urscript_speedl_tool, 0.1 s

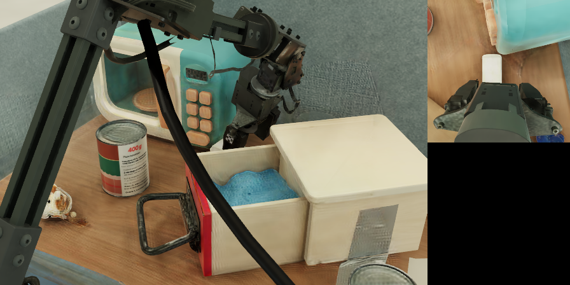R 45 371 618, -23 95 23, 63 -3 78, 51. Camera 418, 0 52 85, 100 0 0

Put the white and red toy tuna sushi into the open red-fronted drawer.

speedl(in_tool([-0.018, 0.002, 0.034, 0.00, 0.00, 0.00]), a=5)
rq_move(0)
